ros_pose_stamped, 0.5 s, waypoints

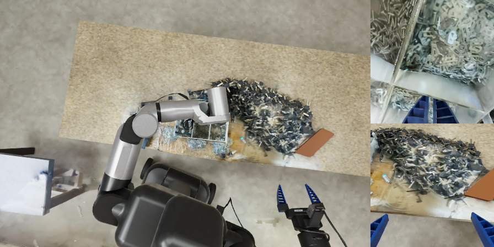R 240 -412 172, 76 31 -57, 37 -93 -2, 102. L 445 -43 31, 9 -11 -99, 76 64 0, 5. Camera 271 57 1034, 7 3 -100, 35 -94 0
right_pose: {position: {x: 0.2405, y: -0.4119, z: 0.1724}, orientation: {x: -0.871, y: -0.162, z: -0.453, w: 0.096}}
right_gripper: {position: 0.1022}
left_pose: {position: {x: 0.4449, y: -0.0428, z: 0.0313}, orientation: {x: 0.420, y: 0.905, z: -0.030, w: 0.064}}
left_gripper: {position: 0.0046}

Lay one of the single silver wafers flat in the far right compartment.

left_pose: {position: {x: 0.4437, y: -0.0428, z: 0.0271}, orientation: {x: 0.424, y: 0.903, z: -0.030, w: 0.064}}
left_gripper: {position: 0.0196}
